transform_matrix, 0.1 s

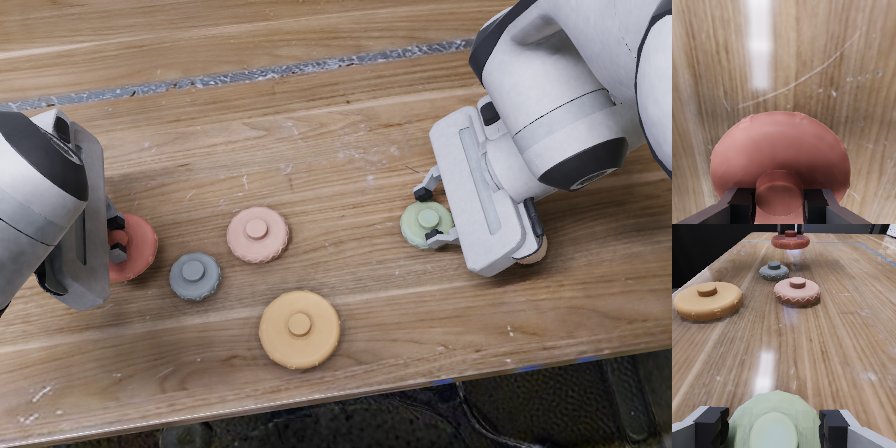R 486 -151 34, 0 74 -67, 100 0 0, 50. L 497 215 75, 1 -37 -93, 100 2 0, 26. Camera 83 34 797, 47 -8 -88, -17 -99 0
right matrix: 0.000 1.000 -0.002 0.486 0.669 0.001 0.743 -0.151 0.743 -0.001 -0.669 0.034; gripper: 0.050
left matrix: -0.016 1.000 0.012 0.497 0.931 0.020 -0.365 0.215 -0.366 0.005 -0.931 0.075; gripper: 0.026

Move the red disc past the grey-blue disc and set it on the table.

right matrix: -0.001 1.000 -0.001 0.486 0.668 0.001 0.744 -0.151 0.744 0.000 -0.668 0.034; gripper: 0.049
left matrix: -0.003 1.000 -0.005 0.506 0.930 0.001 -0.368 0.257 -0.368 -0.006 -0.930 0.075; gripper: 0.021
